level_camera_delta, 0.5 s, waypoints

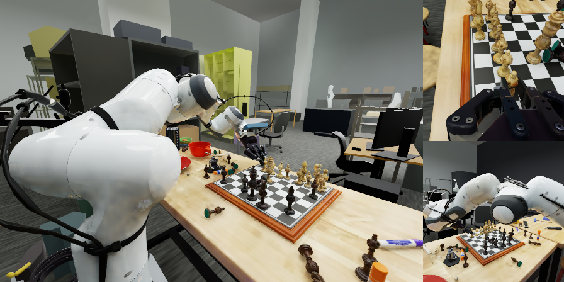R 247 306 773, 41 60 -69, -86 -1 -52, 21. Camera 370, 0 25 97, 100 0 0

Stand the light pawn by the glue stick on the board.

R500499501500500500479
